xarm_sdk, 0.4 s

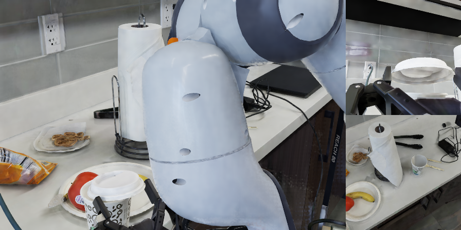R 407 122 143, 67 -41 61, -51 -86 -2, 88. Camera 113 639 499, 35 -87 -36, -93 -37 0
arm.set_servo_cartesian([407.4, 121.8, 143.3, -1.6, -52.1, 150.7])
arm.set_gripper_position(837)

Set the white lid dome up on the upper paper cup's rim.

arm.set_servo_cartesian([439.5, 98.9, 126.2, 0.6, -47.2, 148.0])
arm.set_gripper_position(734)
